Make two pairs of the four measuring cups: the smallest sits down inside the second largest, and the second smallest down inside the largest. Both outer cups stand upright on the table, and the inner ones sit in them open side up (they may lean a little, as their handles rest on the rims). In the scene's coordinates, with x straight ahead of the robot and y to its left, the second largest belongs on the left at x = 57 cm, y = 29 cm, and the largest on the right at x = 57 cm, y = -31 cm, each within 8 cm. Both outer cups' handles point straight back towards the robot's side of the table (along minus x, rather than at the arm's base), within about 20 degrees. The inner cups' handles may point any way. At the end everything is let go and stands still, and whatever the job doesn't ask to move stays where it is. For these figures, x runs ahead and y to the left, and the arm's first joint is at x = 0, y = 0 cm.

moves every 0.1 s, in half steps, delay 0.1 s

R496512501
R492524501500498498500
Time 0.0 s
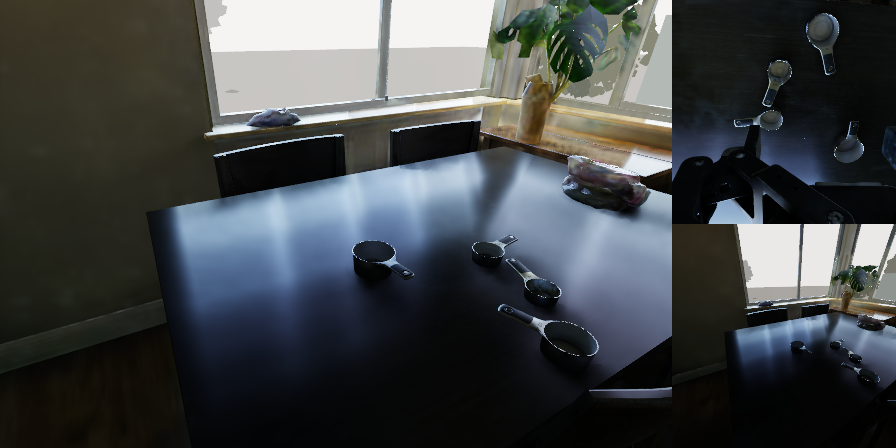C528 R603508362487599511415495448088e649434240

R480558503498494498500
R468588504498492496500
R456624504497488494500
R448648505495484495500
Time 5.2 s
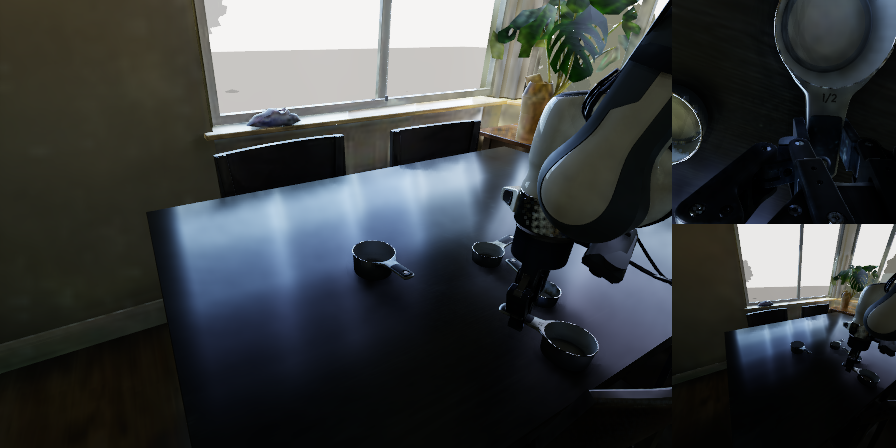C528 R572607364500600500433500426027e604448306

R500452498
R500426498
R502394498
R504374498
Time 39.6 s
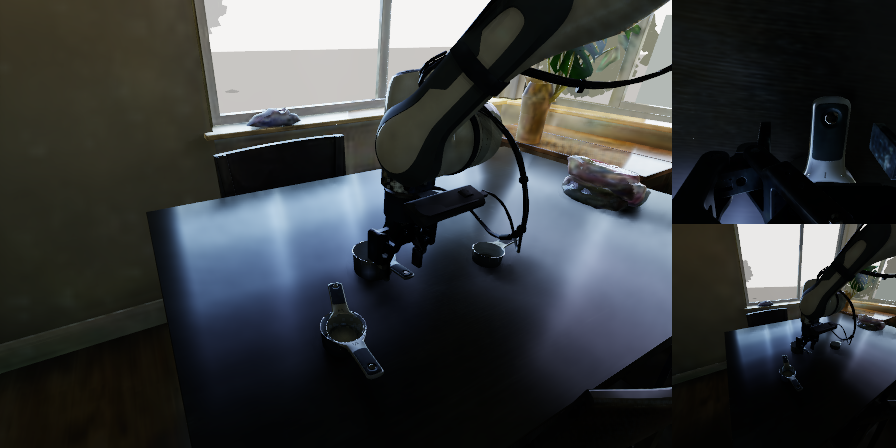C528 R529603393501600498416500446073e586470315

R496500501502502502460
R500500498502500500460
R501500496500500500460
R501500496500500500460
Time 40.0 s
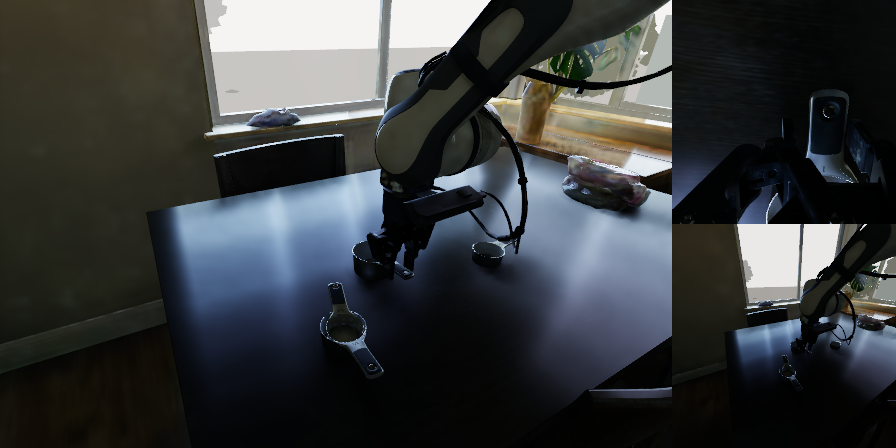C528 R528603394500600500415500447039e586470315

R503498496500500500466
R503498496500500500474
R503490496500500500474
R503480496500500500474
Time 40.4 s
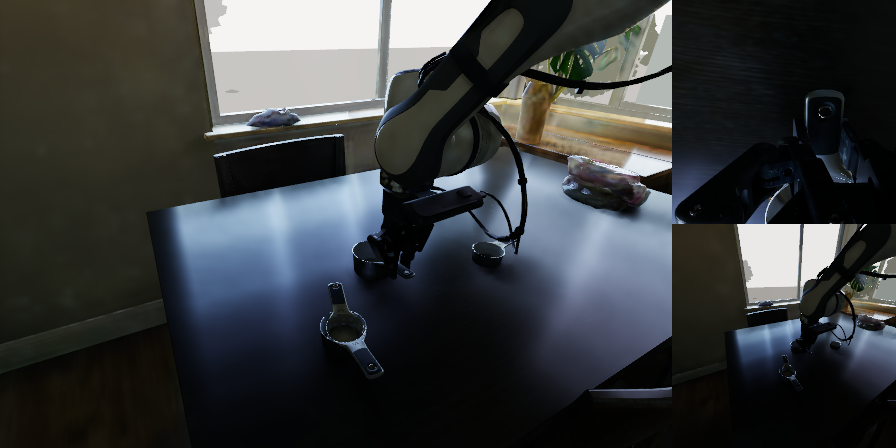C528 R528603394500600500415500447027e586470315

R503454496
R503428496
R505394495
R511372493
R515382490
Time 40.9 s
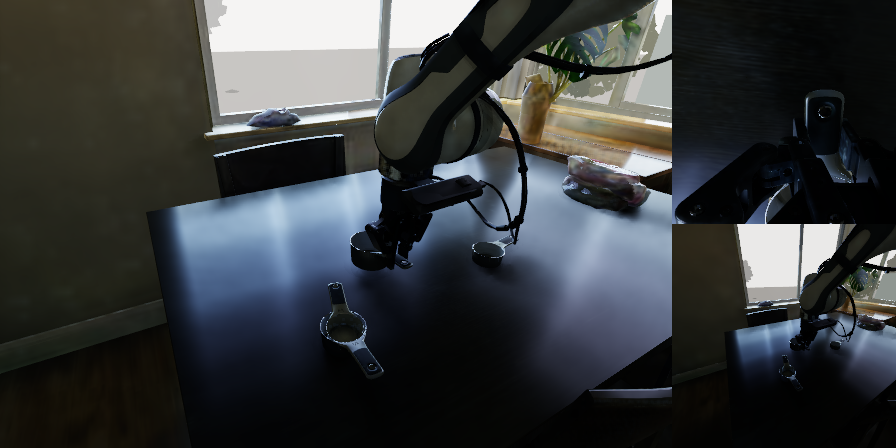C528 R526596395498600501415499447027e587467314

R517402488
R518438486
R518466486497500494490
R517482488497500494490
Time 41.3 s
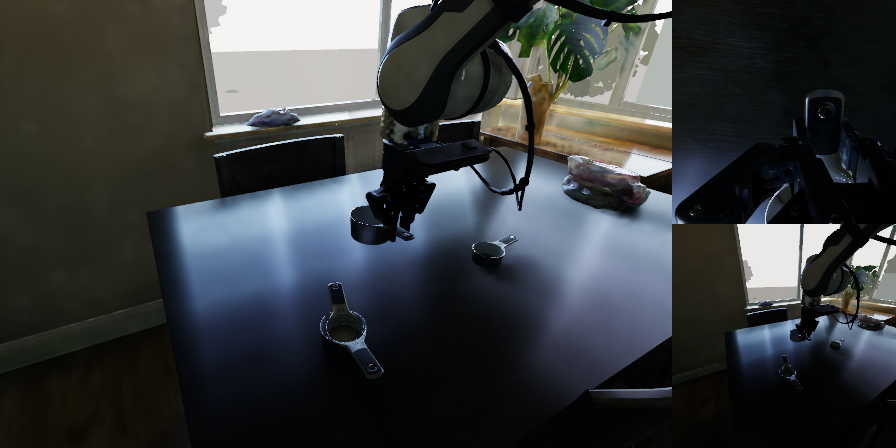C528 R526584395498600501415499447027e590460310

R515488490
R513486492
R513486494
R512484496
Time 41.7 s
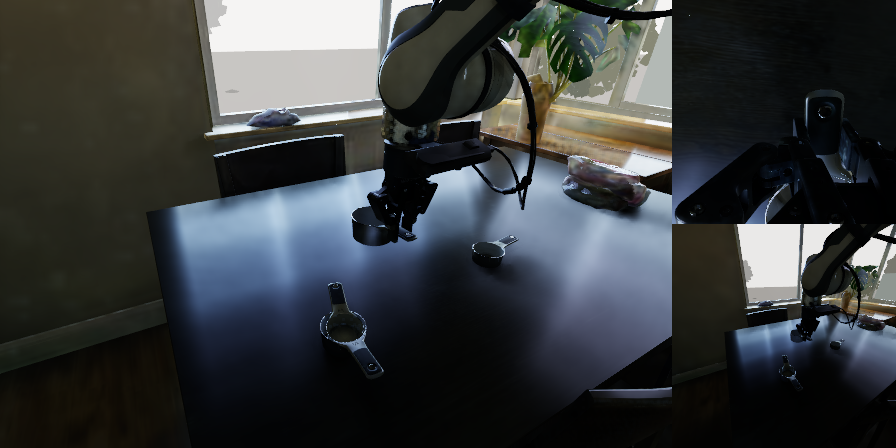C528 R527584394499600500415499447027e590460310

R508486497
R504492498
R502498498
hold
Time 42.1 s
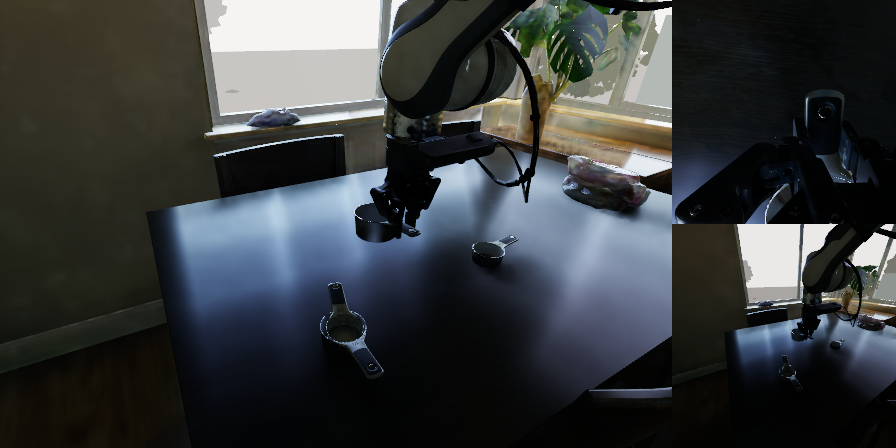C528 R528582393500600500415500447027e591459309

hold
hold
hold
hold
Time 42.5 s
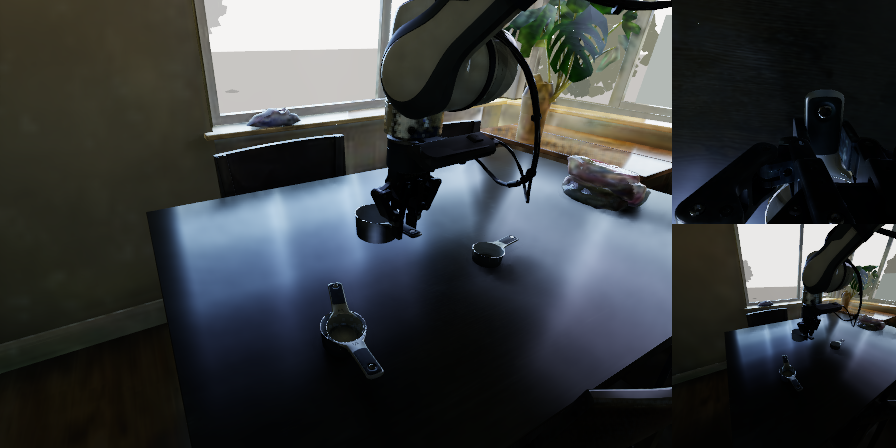C528 R529582393500600499415500447027e591459309

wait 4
R511500505
R523500507
R562500514
R597500518
R638498523
R665494525501498504490
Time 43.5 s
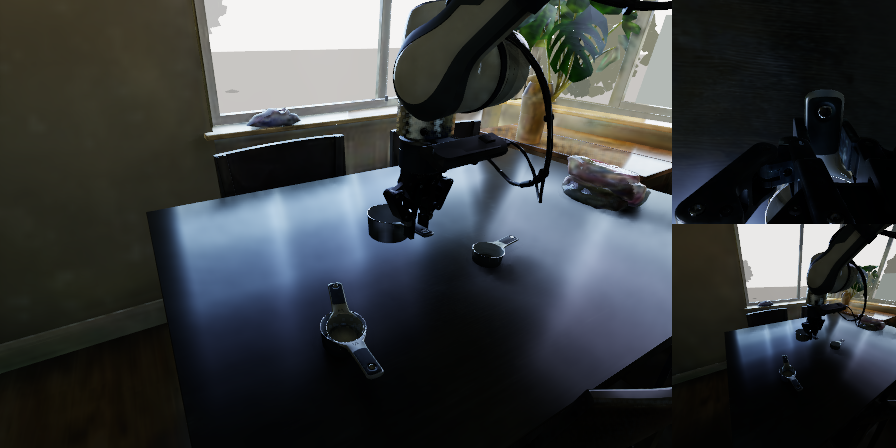C528 R537583396502600500414501449027e593457309

R679492526
R680490521501498504490
R676490518
R671490516501498506490
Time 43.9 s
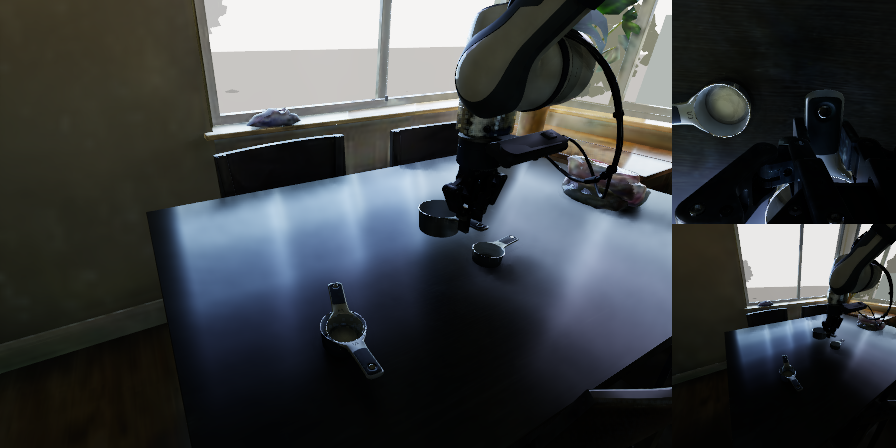C528 R564583401503600500413502450027e602452310

R669492517501498506490
R668492519501498508490
R666492521501498508490
R664492523501498508490
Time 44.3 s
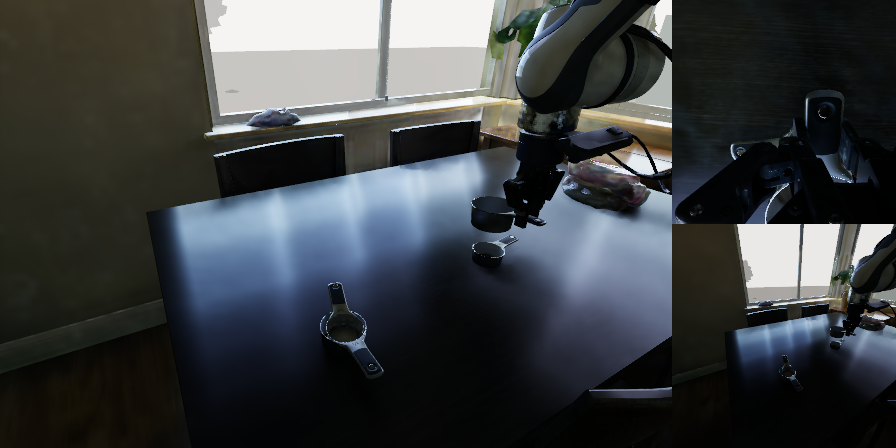C528 R592583405504600499413503452027e611449311

R663494526501500508490
R661494528501500510490
R655512529501498510490
R651528531503498508490
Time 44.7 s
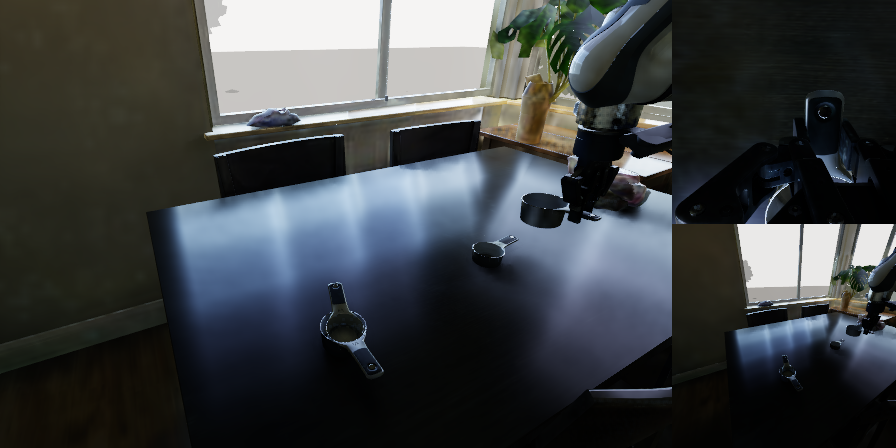C528 R619582409504600499412503453027e620448313

R625560530503498508490
R599588532503498508490
R556598529503496506490
R524600531503496506490
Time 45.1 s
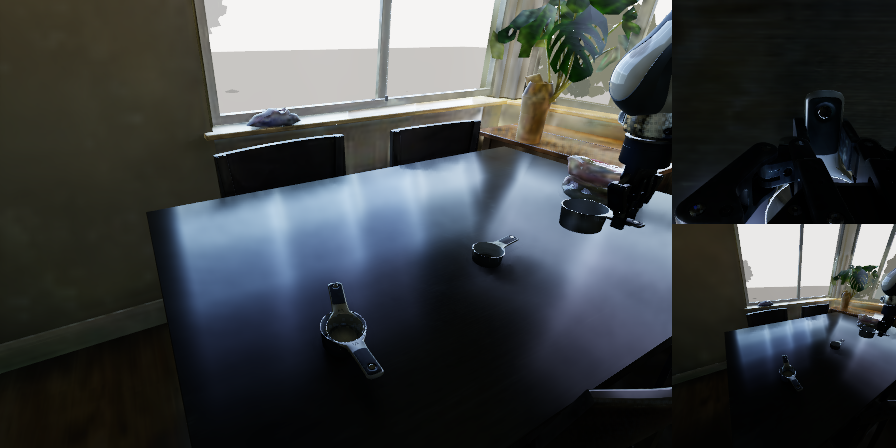C528 R640588410503600498411502454027e626451318

R500584530503496506490
R490570530503496508490
R491548527505498507490
R493534527505498507490
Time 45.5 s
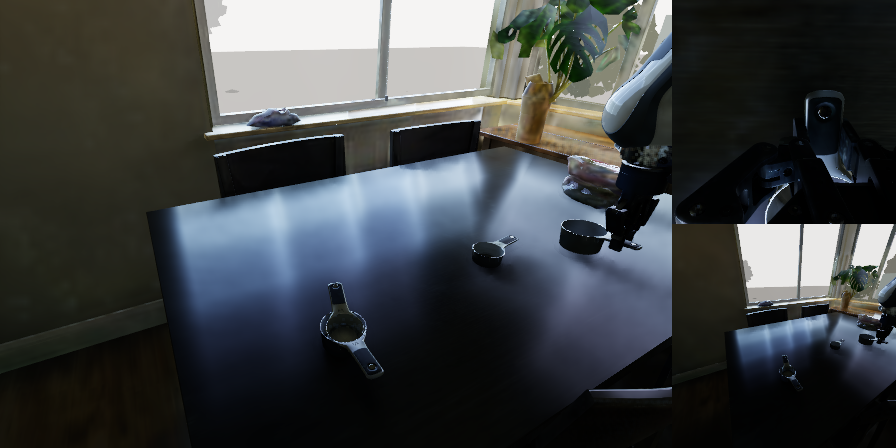C528 R642600410503600498411502454027e626457324

R497522525505498507490
R497514523505498507490
R497510523505498507538
R497510521505498507538
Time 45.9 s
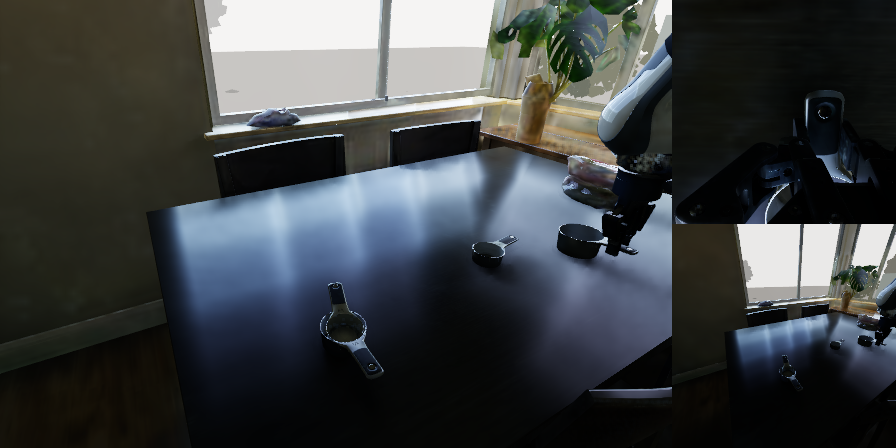C528 R642602411503600498411502454027e626459325

R497510521503498508538
R496510519503498508529
R498510514503498506521
R499510510502498504512
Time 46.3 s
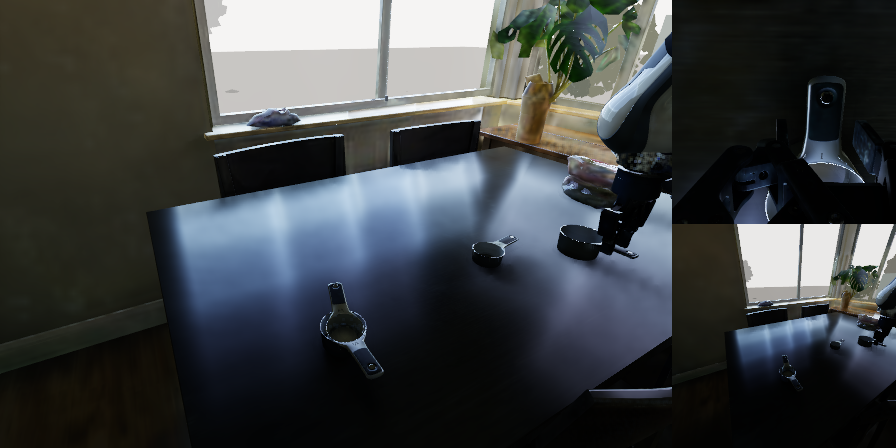C528 R642602413501600499411501454057e627459326

R499508504
R496504502
hold
hold
